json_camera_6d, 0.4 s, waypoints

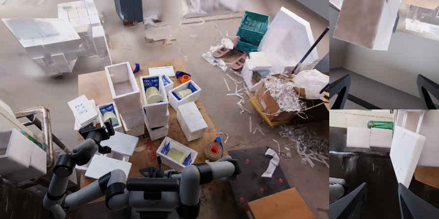R -138 373 1113, -98 -15 14, 4 50 86, 42. L -289 60 845, -2 -57 82, -96 24 14, 89. Camera 1382, 2 -57 -82
{"right": {"position": [-0.138, 0.373, 1.113], "rotation": [0.200, -0.851, 0.485, 0.044, 0.503, 0.863], "gripper": 0.042}, "left": {"position": [-0.289, 0.060, 0.845], "rotation": [0.281, 0.786, 0.551, -0.959, 0.244, 0.141], "gripper": 0.089}}

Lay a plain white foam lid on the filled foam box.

{"right": {"position": [-0.152, 0.375, 1.108], "rotation": [0.216, -0.822, 0.527, 0.001, 0.539, 0.842], "gripper": 0.043}, "left": {"position": [-0.289, 0.060, 0.845], "rotation": [0.281, 0.786, 0.551, -0.959, 0.244, 0.141], "gripper": 0.089}}
